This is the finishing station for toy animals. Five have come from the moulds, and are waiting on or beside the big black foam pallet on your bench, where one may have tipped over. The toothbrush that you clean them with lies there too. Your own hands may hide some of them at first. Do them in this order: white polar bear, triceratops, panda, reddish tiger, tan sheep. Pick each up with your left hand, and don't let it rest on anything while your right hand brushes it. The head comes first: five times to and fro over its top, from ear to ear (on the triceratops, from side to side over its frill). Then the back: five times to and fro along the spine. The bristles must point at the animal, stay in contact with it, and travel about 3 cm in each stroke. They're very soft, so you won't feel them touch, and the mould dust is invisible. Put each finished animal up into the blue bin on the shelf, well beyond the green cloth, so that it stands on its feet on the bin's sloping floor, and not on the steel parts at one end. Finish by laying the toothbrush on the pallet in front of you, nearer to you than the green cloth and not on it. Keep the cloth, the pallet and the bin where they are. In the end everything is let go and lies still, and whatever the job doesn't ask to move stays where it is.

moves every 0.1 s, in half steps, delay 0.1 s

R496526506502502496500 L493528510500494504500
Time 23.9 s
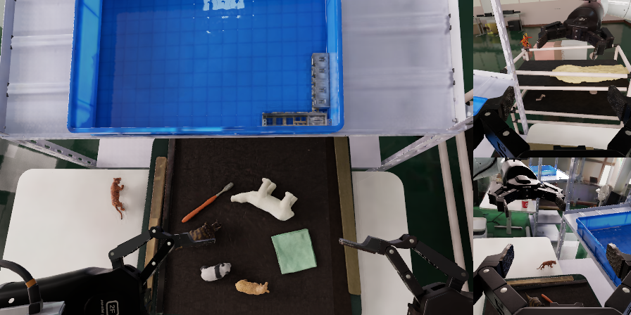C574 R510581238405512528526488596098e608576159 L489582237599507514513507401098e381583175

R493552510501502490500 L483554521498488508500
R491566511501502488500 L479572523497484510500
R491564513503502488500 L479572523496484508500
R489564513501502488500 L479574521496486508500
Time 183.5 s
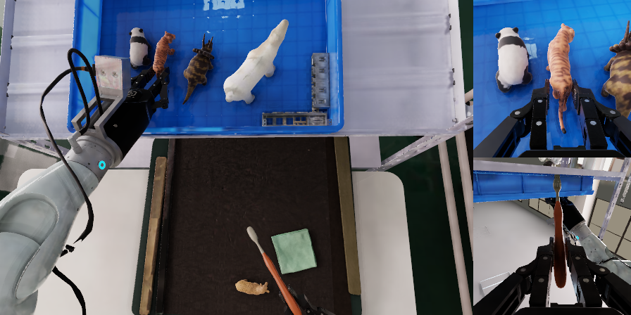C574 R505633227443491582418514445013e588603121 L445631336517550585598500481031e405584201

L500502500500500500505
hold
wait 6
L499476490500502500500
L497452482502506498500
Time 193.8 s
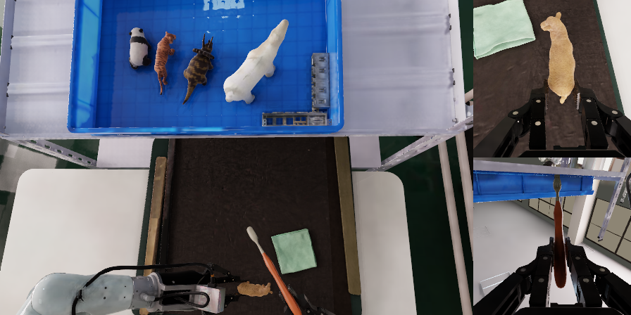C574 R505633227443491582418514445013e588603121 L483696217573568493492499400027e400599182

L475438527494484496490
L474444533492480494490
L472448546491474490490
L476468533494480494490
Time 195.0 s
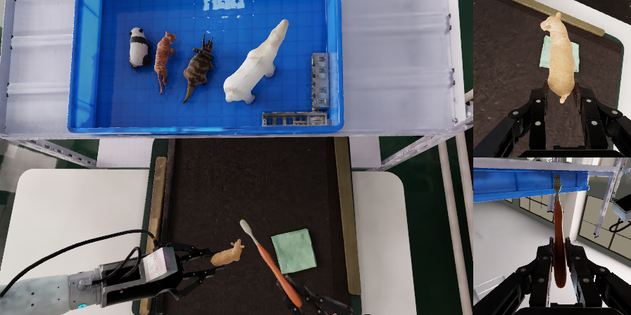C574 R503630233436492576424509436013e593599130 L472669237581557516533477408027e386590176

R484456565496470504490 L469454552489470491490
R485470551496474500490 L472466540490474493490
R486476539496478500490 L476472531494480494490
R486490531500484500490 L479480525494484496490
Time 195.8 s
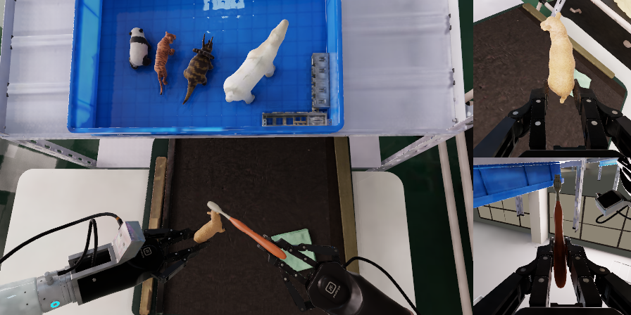C574 R496623249418492556444500417013e596594158 L465657249580551531553462424027e381587170

R488504509498496500490 L491490513500494500490
R488502509498496500490 L493492512500494498490
R491504511500496500490 L493494510498494498490
R488506509500494500490 L493494510498494498490
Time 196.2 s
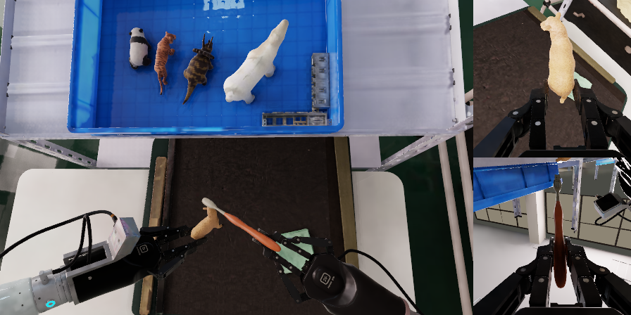C574 R493623251416492554446499416013e594595162 L464655251580550533556461427027e380586170

R492502504 L494494508
L496500504
L498500504
L498500504
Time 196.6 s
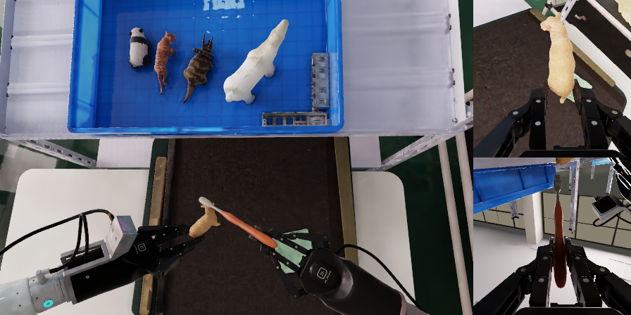C574 R492624252415492552448499415013e592595165 L463654252579550535557460428027e380586169

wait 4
R500506500
R502514500
R502522500500498498490
R500526498
R508514498
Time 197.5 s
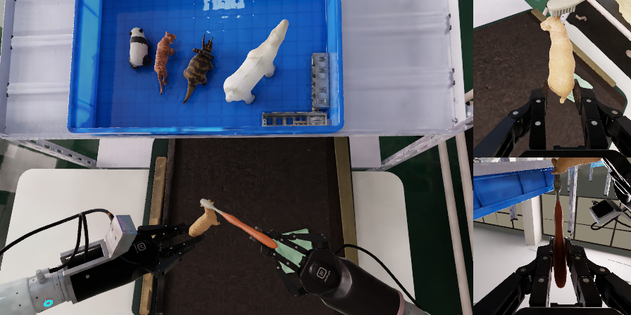C574 R492627252415493551448500414013e590596166 L463654253579550535557460428027e380586169

R516504493
R500508500
R478518507
R464518508
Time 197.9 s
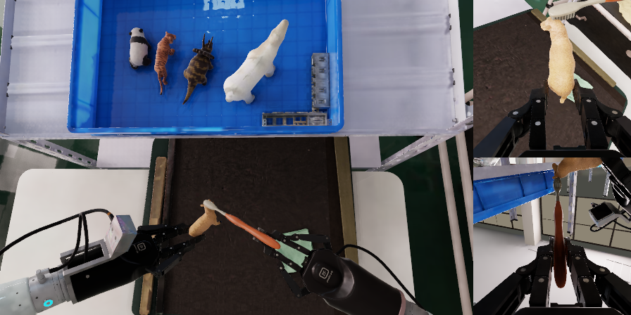C574 R493629251414493551449500414013e588598166 L463654253579550535557460428027e380586169

R464522510
R496508504
R524492497
R540484494
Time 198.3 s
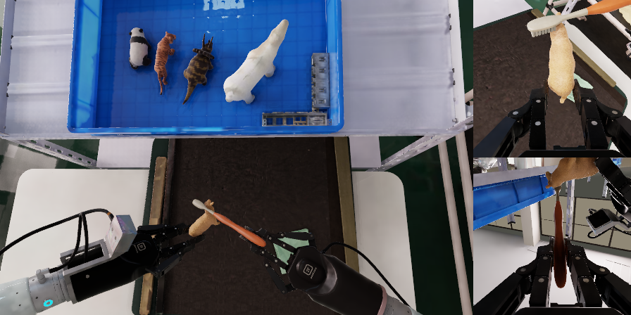C574 R489631252414493551449500414013e584600168 L463654253579550535557460428027e380586169

R538482494
R510494501
R480508509
R465516512
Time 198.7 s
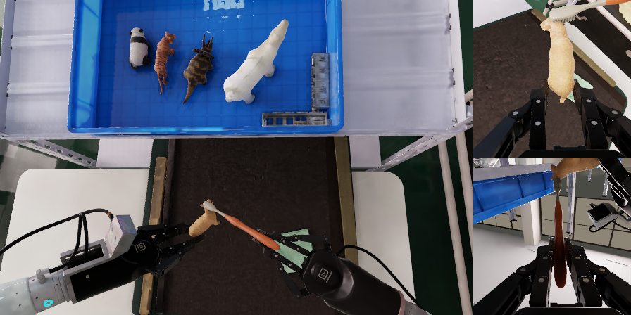C574 R493629251414493551449500414013e588597166 L463654253579550535557460428027e380586169

R467520512
R496506504
R524492497
R540484496
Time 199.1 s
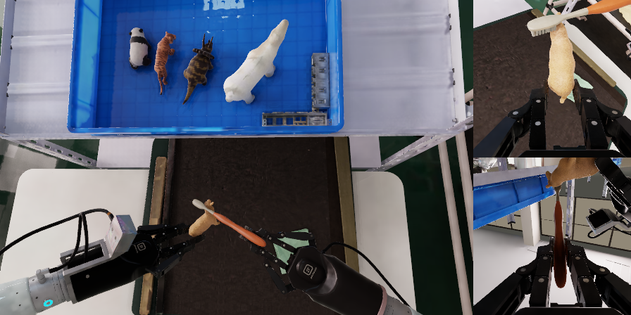C574 R489631252414493551449500414013e584600168 L463654253579550535557460428027e380586169

R540482494
R510496501
R480508509
R464514510
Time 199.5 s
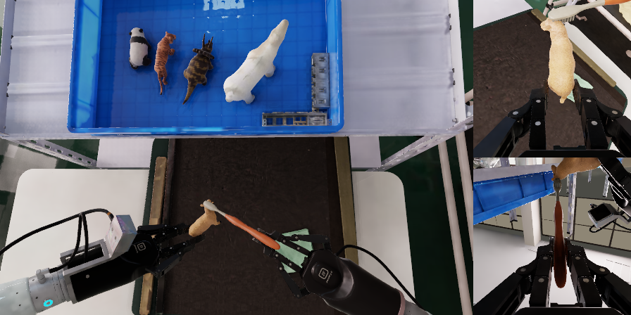C574 R492629251414493551449500414013e588598166 L463654253579550535557460428027e380586169

R467520512
R496506504
R524490497
R540486496
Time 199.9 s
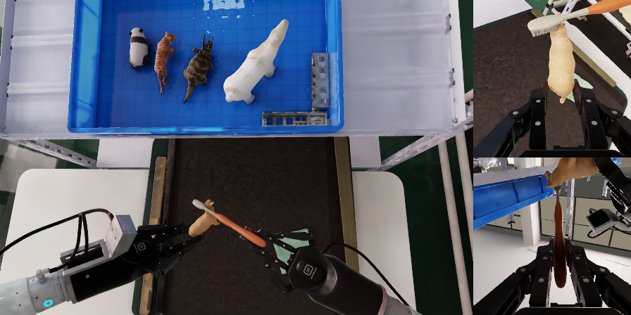C574 R488631252414493551449500414013e584600168 L463654253579550535557460428027e380586169

R540482494
R508494500
R480508509
R465516512
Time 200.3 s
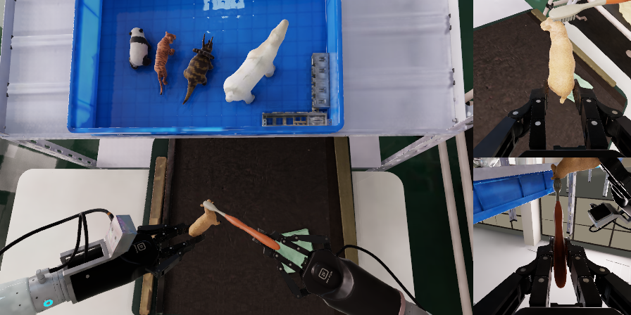C574 R492629251414493551449500414013e588598166 L463654253579550535557460428027e380586169

R467522512
R496506504
R524490497
R540484494
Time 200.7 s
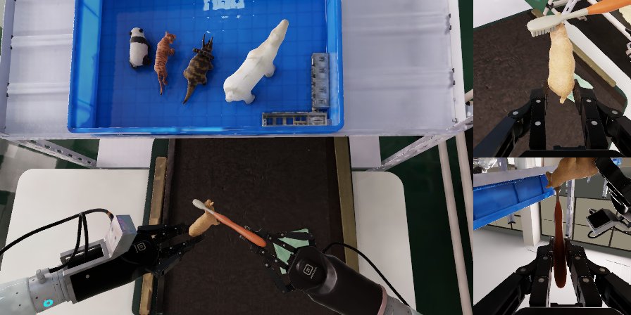C574 R489631252414493551449500414013e584600168 L463654253579550535557460428027e380586169

R538482494
R510496501
R480508509
R466516510
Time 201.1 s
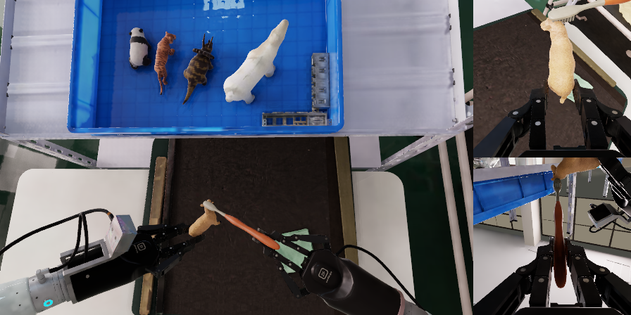C574 R492629251414493551449500414013e588598166 L463654253579550535557460428027e380586169

R467520512
R496506504
R524490497
R540486496
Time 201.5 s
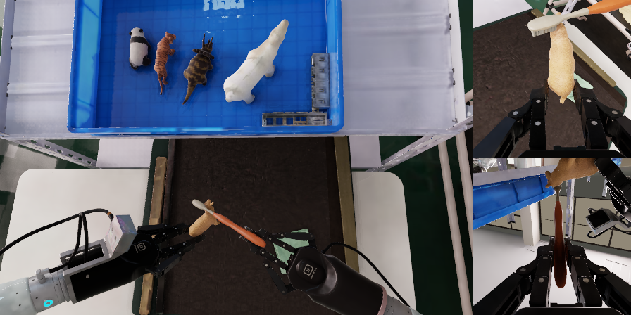C574 R489631252414493551449500414013e585600168 L463654253579550535557460428027e380586169

R538482494
R514480501
R490480509
R482490497502508498490
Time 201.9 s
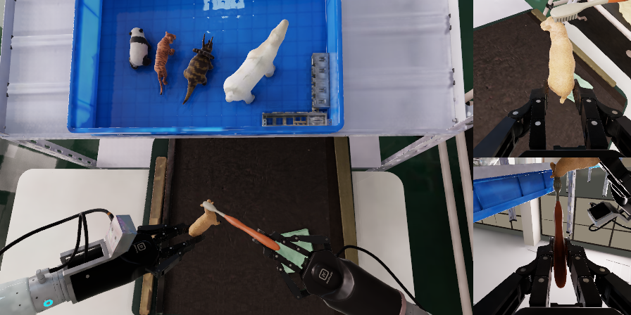C574 R493627251414493551449500414013e589597165 L463654253579550535557460428027e380586169

R485502485504516498490
R484514471502518498490
R485512475502520498490
R487510479502516500490e488528433
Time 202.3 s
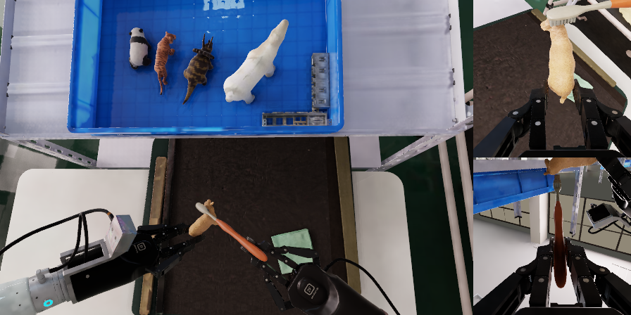C574 R488627247420492559441504420013e591599156 L463654253579550535557460428027e380586169

R495508490500510500490
R494506492502508500490
R493504490502508500490
R491506488500508500490
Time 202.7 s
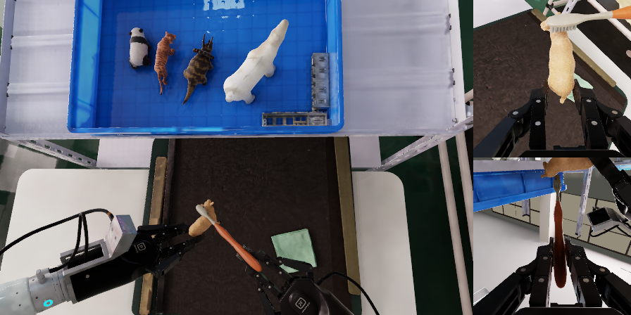C574 R486629243424492565435506424013e589603146 L463654253579550535557460428027e380586169

R496504492502508500490
R496504492502508500490
R493504490500508500490
R494504492500506500490
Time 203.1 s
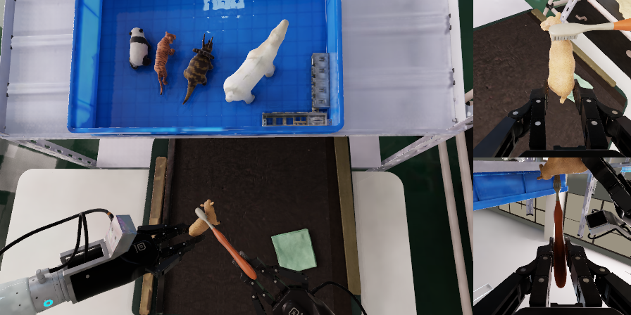C574 R485630241428491569431508428013e587606141 L463654253579550535557460428027e380586169

R498504496
hold
R502500504
R502500504
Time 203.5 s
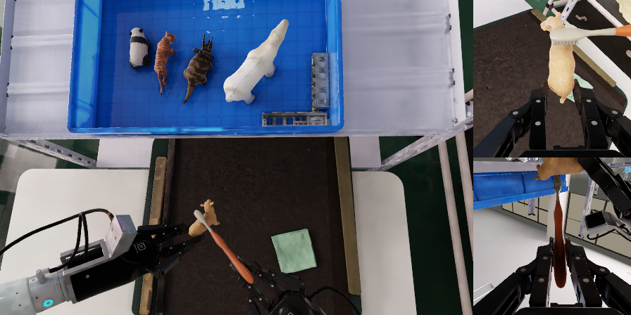C574 R484630240429491570430508429013e585607138 L463654253579550535557460428027e380586169

hold
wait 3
R498508492
R493518486500502498490
R502518494
